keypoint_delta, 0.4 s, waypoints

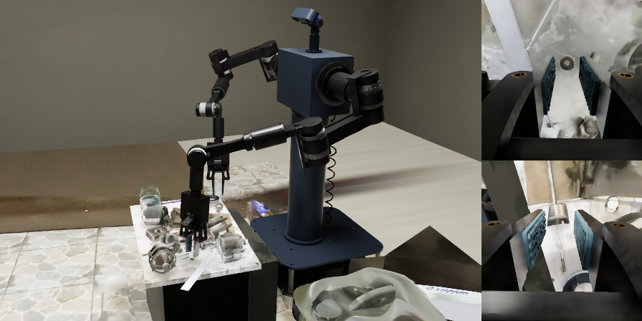R -94 809 1838, 0 91 -42, -100 1 3, 27. L -167 860 1445, -8 99 -11, -82 0 57, 24. Camera 894, 0 34 94, 100 0 0

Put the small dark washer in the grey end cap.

R502469501487508512481509535 L499517499497499503504499498
